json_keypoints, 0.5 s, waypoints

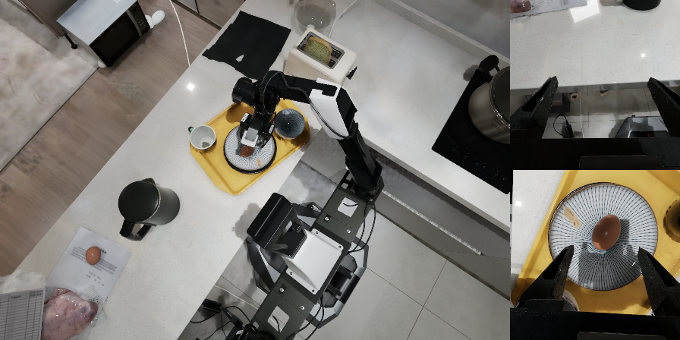R 382 -193 117, 0 42 -91, 97 21 10, 69. L 143 332 112, 91 0 -42, -2 -100 -3, 101. Camera 207 29 911, 13 -18 -98, -80 -59 0
{"right": {"points": [382.2, -243.2, 226.3, 338.5, -202.1, 113.1, 425.3, -183.1, 121.8]}, "left": {"points": [33.6, 332.6, 162.4, 141.6, 272.0, 110.2, 143.6, 392.9, 114.2]}}

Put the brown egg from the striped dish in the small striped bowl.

{"right": {"points": [380.5, -193.9, 189.9, 342.7, -160.5, 72.2, 430.0, -179.5, 72.7]}}
